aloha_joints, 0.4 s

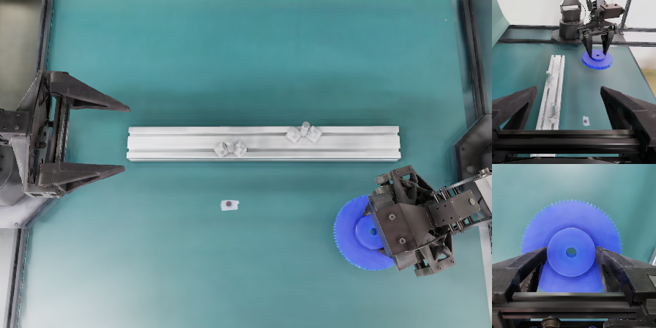R joints 23 -17 55 0 26 3, -109 -190 88, -15 45 -88, 94 33 1, 55. L joints 0 -52 66 -1 0 1, -5 174 274, 0 -97 -23, -100 0 2, 73. Camera -157 -10 783, 22 4 -97, 0 -100 -4
[-0.008, -0.899, 1.153, -0.016, 0.001, 0.021, 0.99, 0.408, -0.296, 0.959, -0.001, 0.452, 0.054, 0.75]

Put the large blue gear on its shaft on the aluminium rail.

[-0.008, -0.899, 1.153, -0.016, 0.001, 0.021, 0.99, 0.210, -0.361, 0.844, -0.005, 0.578, 0.041, 0.19]
